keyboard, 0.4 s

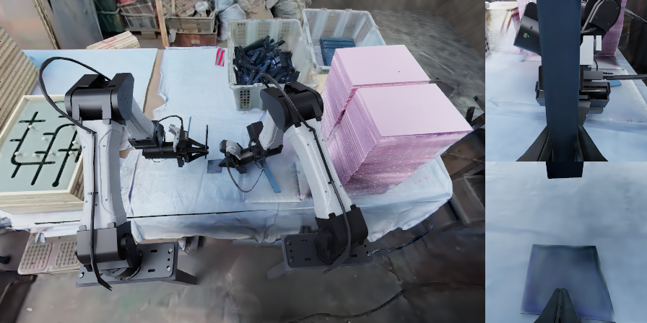R -50 749 424, -86 51 -6, -6 2 100, 0. L -107 652 427, 99 10 11, 11 -2 -99, 17. Camera 768, 3 86 51, 100 -4 0

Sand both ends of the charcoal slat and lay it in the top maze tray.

R> d2 f11 L> d8 f10 s2 e1 x17
